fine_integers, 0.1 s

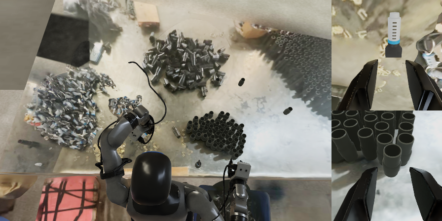R 152 -333 42, 88 -15 -45, -17 -99 0, 37. L 295 62 37, 5 -5 -100, 69 72 0, 34. Camera -46 -38 990, 42 2 -91, 2 -100 -1
15226,-33298,4168,25923,-2173,16041,3704,29495,6167,3712,11404,28555,-478,3361

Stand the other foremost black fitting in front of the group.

15251,-33308,4186,25922,-2165,16037,3660,29668,6148,3924,11340,28463,-388,3480
